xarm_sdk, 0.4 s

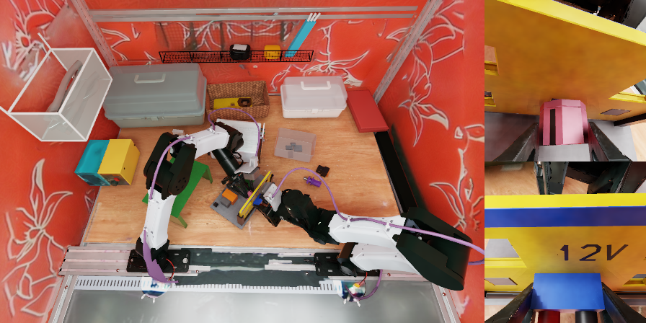R 186 -29 66, 49 71 -51, 82 -57 0, 44. L 217 13 68, -63 -54 -56, -77 53 36, 34. Camera -117 12 845, 51 3 -86, 2 -100 -2
right.set_servo_cartesian([185.8, -28.5, 66.1, -179.8, -59.6, 55.2])
right.set_gripper_position(400)
left.set_servo_cartesian([217.1, 13.0, 67.9, 147.2, -48.2, -98.7])
left.set_gripper_position(308)

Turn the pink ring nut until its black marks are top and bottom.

right.set_servo_cartesian([184.9, -29.6, 65.2, -179.7, -59.0, 55.0])
right.set_gripper_position(0)
left.set_servo_cartesian([212.5, 17.8, 62.4, 166.9, -50.2, -113.2])
left.set_gripper_position(0)
